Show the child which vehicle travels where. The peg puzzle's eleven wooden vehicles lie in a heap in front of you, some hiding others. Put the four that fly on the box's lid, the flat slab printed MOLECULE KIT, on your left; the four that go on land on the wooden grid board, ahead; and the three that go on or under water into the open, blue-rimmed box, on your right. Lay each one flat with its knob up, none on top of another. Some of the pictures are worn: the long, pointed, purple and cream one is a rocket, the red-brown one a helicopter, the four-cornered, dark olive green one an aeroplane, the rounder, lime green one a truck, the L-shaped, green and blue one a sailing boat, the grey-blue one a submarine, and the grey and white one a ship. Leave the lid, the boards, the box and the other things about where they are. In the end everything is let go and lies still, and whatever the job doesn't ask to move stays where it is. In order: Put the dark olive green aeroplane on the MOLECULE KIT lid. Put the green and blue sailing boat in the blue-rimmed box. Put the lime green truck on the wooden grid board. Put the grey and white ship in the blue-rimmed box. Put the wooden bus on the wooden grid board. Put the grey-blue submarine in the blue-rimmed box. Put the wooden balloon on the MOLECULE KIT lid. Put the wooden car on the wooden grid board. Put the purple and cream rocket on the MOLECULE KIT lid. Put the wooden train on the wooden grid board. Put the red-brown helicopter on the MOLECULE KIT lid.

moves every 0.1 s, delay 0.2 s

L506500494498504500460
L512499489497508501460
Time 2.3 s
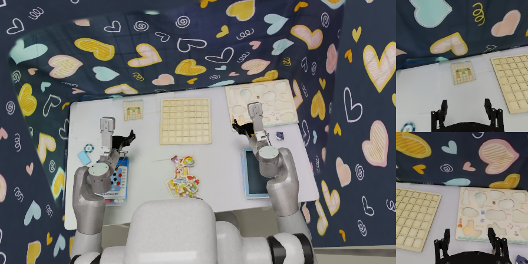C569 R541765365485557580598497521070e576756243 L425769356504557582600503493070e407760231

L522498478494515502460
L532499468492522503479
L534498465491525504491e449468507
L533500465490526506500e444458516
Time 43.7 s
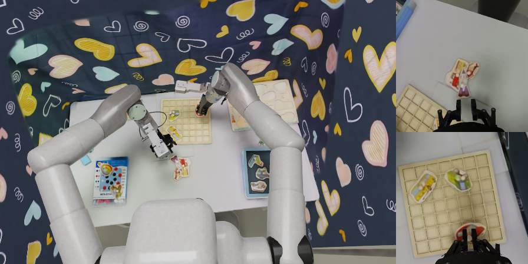C569 R496790386463593505514500599008e556703317 L469782337535587466417512446019e405689304

R496508499 L508515496499500501500
R497515499 L513529490499501502500
R499519500 L517540488499501503500
R500517500 L513535486498501502500
R500512500 L508525489
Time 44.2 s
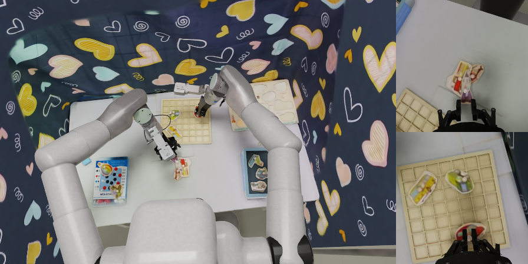C569 R495793386463593505514500599008e554705317 L473790336534588466416511446019e408692305

R501508501 L503515494
R502507501 L502511496
R502504501500500500514 L500506498500500501482
R501502501500500500510 L499503499500500501482
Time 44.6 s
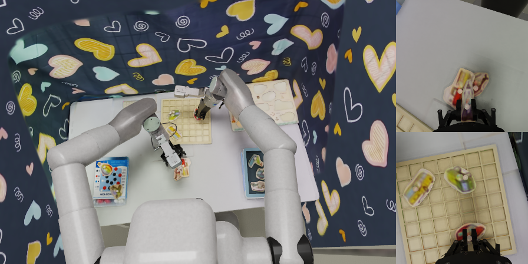C569 R495798385463593504514501599008e552708316 L477799332533587464416510447019e412697306

R501500501500500500508 L499501500500500501490
L499501500500500501493
L498501500500500501493
L499500500500500500493
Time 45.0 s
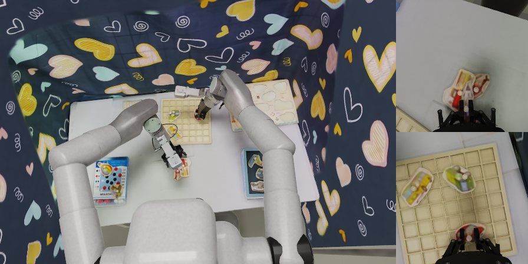C569 R495799386463593505514501599018e551708316 L477800332532588464416509447008e413697306

R501492500 L499491500
R501483500 L499481500
R501477502 L500475501
R501476503 L501474502
R500485502 L501484501
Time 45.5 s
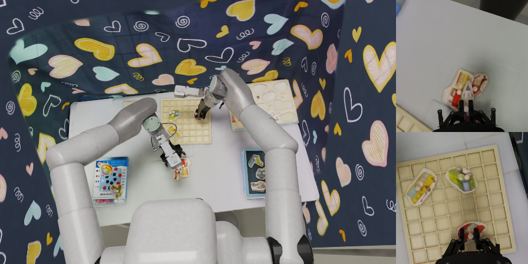C569 R495794385463593504514501599018e554706317 L476794332532588464416509447008e411695306

R500493502 L501493501
R501498501
R501498500
R501498501
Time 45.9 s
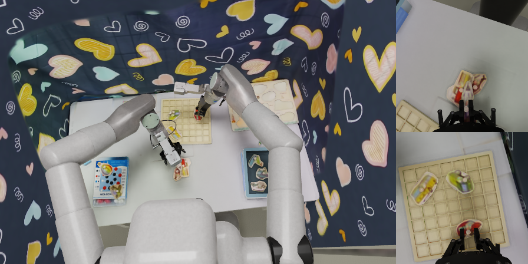C569 R495791385463593504514501599018e555704317 L476791332532588464416509447008e410692306

R500498501
hold
hold
hold
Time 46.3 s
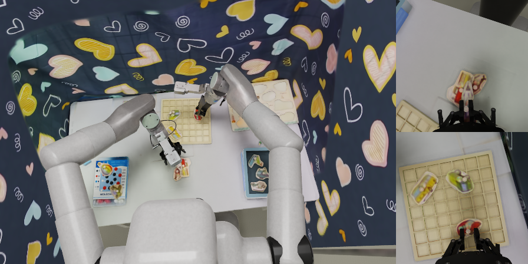C569 R495791386463593504514501599018e556703317 L477790332532588464416509447008e410692306

hold
R499498494500501500500 L491498497500501501493
R498496488500502500500 L481497494500502501493
R496491473499504500500 L459495488499504502493
R495488461498507500500 L443493482497506502493
R493487450498507501500 L434493480497506503493
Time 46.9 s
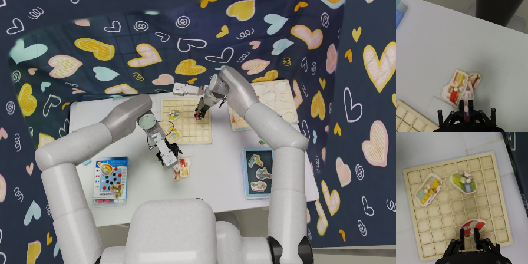C569 R494790382463593505517501599018e561702316 L471789330531588463414508449008e406690304

R493487447498508502500 L433494479498505503493
R493491443497508502500 L433497478498504502493
R492494442497508501500 L433498479498504502493
R491497440497508501500 L432501478499503502493
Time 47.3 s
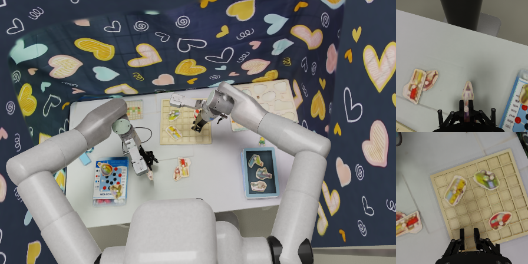C569 R492784364463593508529503596018e576703312 L446787321524587457410504456008e392686295

R490499439497508502500 L433503478499503502493
R491503442497508502500 L435505478498502501493
R492506445496508502500 L437506479499502501493
R494506460497505501500 L451506485
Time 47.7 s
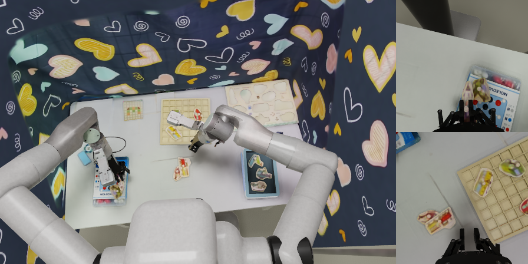C569 R489781342464592511541506591018e584714304 L420787311519587454408501462008e380685284

R497504474498503501500e506499496 L468505490
R499502489e504492501 L485502496
R502501499 L494501498
R501500502
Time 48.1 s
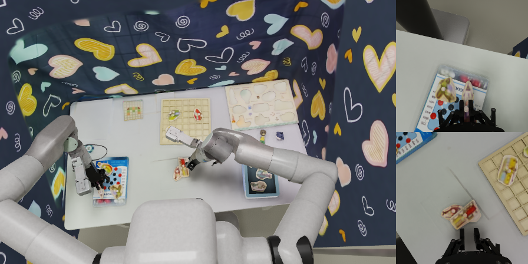C569 R487783328462592509547510587018e587721299 L403789305518587454407500463008e374686275

hold
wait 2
R497508501502500499500 L501504500
R493515502503501498500 L504508500
R485529500502501498500e484503510 L504515500
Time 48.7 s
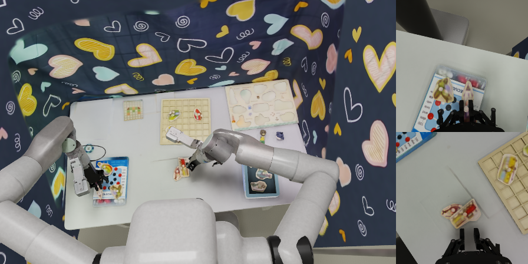C569 R487783328463592511548509587018e586720299 L402789305518587454407500463008e373687275

R480539500503501498500e478505512 L502519500
R485532501502500498500 L501516499
R489523501 L501511499
R493515501 L501508500
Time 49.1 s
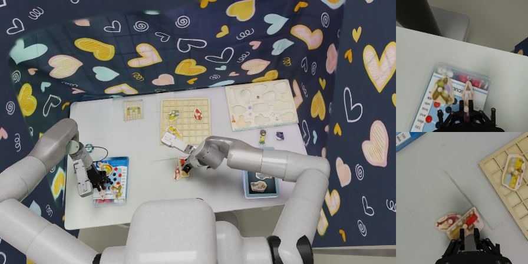C569 R482794329465592516550503587018e581722302 L403795305518587454407500463008e374689277

R496511499e493494508 L501507500
R498506499500500500482e496492507 L501504500499501500514
R500501502501500499482 L501502500499501500511e499506499
R499500501500500500490 L501501500500500500509e498505498
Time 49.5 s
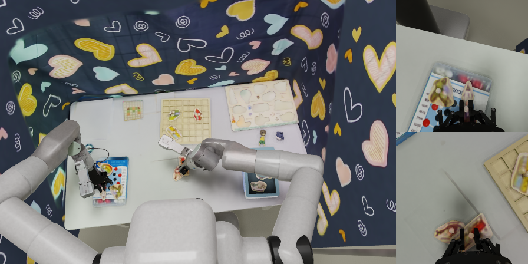C569 R480800329466593516550504587014e578723303 L403798305518587454407499463009e375691277

R498500499500500500492
R499500500500500500492
R499500499500500500492
hold
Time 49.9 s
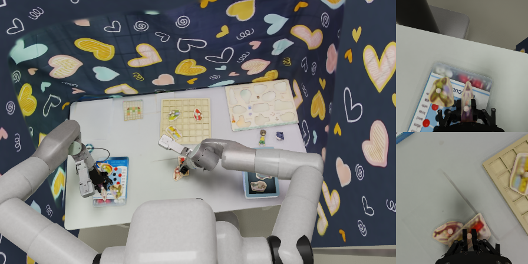C569 R480800330466593517550503587009e578721304 L403798305518587453407499463019e374692277

R499491499 L500492500
R499481500 L500485500
R500475502 L500481501
R501474503e504480508 L500481500
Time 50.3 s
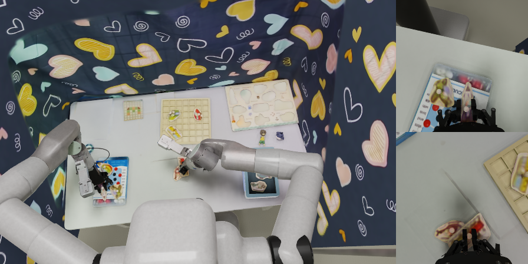C569 R479797329466593516550504587009e578720305 L403795305518587453407499463019e374691277

R501484502e502483507 L499488500
R502493505 L499496501
R503500503
R502500501
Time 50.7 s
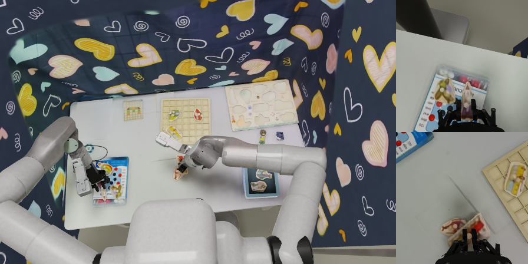C569 R479790329466593516550503587009e578716307 L403791305518587454407499463019e373688275

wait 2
R502498505500498500492 L508498502
R503497508500495500492 L517495504
R509495518501490499492 L536491510502500501500
R512493525501486499492e502466510 L551488514503499501500
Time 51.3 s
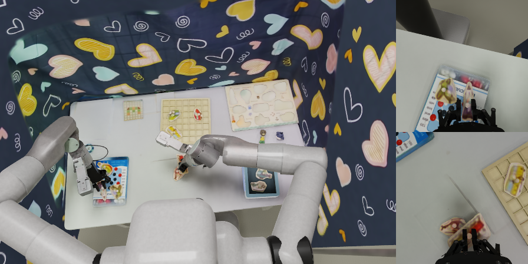C569 R479790330465592515547503588009e579714307 L405790306518587453407499463019e374688276

R516492535501484499492e500457513 L562486516504499500500
R518490542503482498492 L563487517504499500500
R519493543503481498492 L564489517505499501500
R517495540503480499492 L565492517506498502500
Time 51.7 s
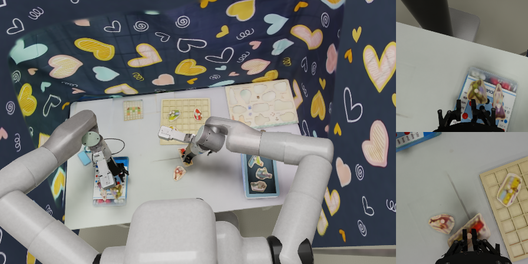C569 R483788338462592507527504596009e579704310 L425786312518589457409499459019e380685283

R518499540502480499492 L566494516506498501500
R517502540502480499492 L565495516507498501500
R515506536502482499492 L563498516507497502500
R512507531502484499492 L562500515507497503500e545493524
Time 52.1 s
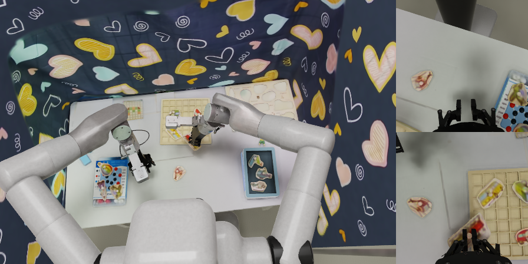C569 R489787353462592497496502600009e574693314 L450783320517592466411500455019e391683294

R508507521501489499492 L546501511505498502500e537493517
R505506513500494499492 L529500508504499501500
R501505505 L512501505
R500503502 L505500501
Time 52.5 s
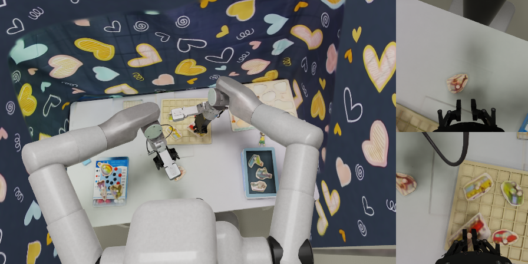C569 R493789364463593491477500597009e566693316 L471783326516595474413501451019e405681302

R499502499
R500501498
R500501498
hold
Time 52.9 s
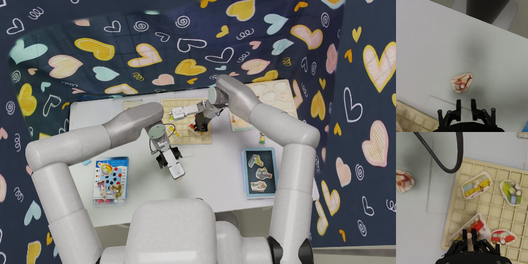C569 R494790365464593491476500597009e564694317 L472783326515596475413501451019e407681303

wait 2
R500505499 L502508499
R500509499 L504515497
R500514500 L506531493
R500518501 L508542492
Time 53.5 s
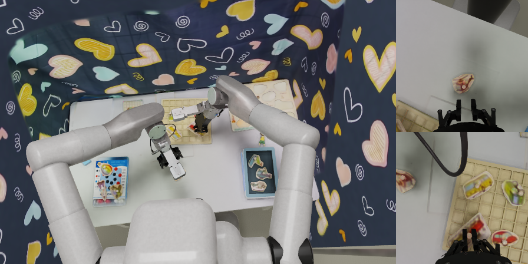C569 R494791364464593490475500597009e564694317 L474785326516596475413502451019e407682303

R500516500 L506537490
R499512500 L503526492
R499507501 L501516496
R499506501 L500511497
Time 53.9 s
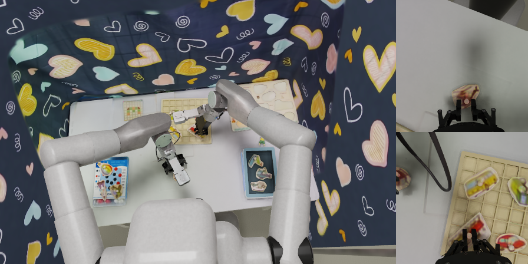C569 R494797364464593490475501597009e562698317 L477798324516596475413502451019e411689306

R499503501501500500514 L500506499500500501482
R499501501501500500510 L499503500500500501482e498506500
R499500501501500501508 L499501500500500500490e497505499
L499501500500499500493
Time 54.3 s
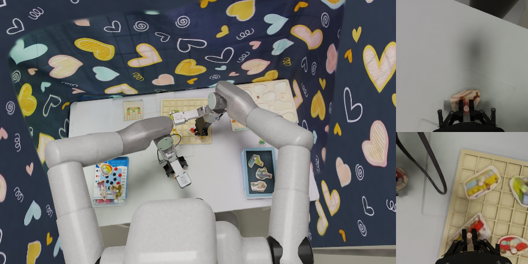C569 R494799364464593491475500597014e562699317 L477801323516596475413501451009e412691306

L499501500500500500493
L499501500500500500493
R500491500 L499490500
R500483500 L499479500
R500477502 L500471501
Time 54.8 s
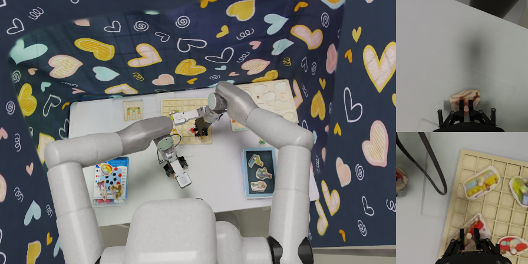C569 R494799364464593491475500597018e562698317 L477801323516596475413501451008e411691306

R500477502 L501470502
R500485502 L501482502
R500493502 L501493502
hold
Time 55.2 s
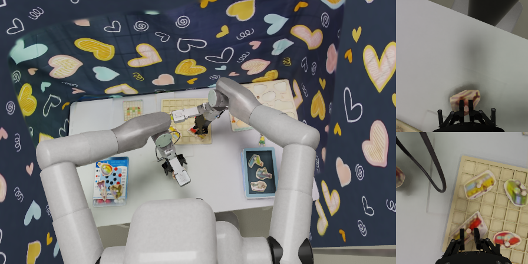C569 R494792364463593491475499597018e565695317 L477792323516596475413501451008e409687305

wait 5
R506497497500499500500 L491497501500498500493
R512494495500497500500 L482495503500495500493
R529488491500494499500 L461493506499490500493
R542484487500492499500 L446492507499486500493
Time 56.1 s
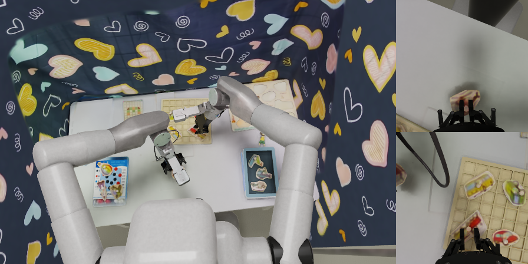C569 R495790363463593491474500597018e567693316 L475790323516596476414502449008e406685303

R552482486500491500500 L435493509499485501493
R555483484500490500500 L434495509499485501493
R557486484500490500500 L432499510499487500493
R557488483501489500500 L432502509500489500493e462509467
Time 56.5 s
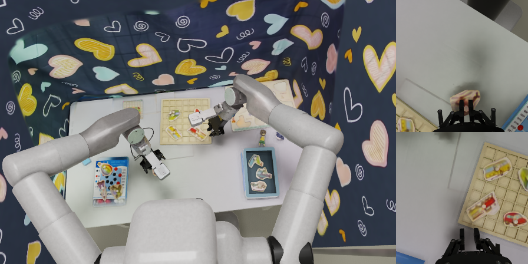C569 R514783357465593485460500592018e580687311 L450787325521595478426500432008e390683293

R556492484501490500500 L433505510500490500493e468513470
R552495484500491500500e529498478 L438508508499491499493
R538498488500494499500 L453508507500494500493
R524499492500497500500 L467507504500496501493
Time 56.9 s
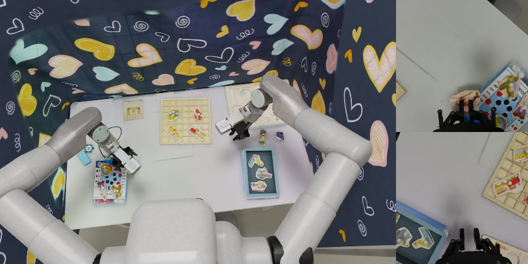C569 R533780352468593480448500585018e591683305 L428788328524595480434500424008e379685282

R510500495 L485504501
R505501499 L494503500
L499502499
hold
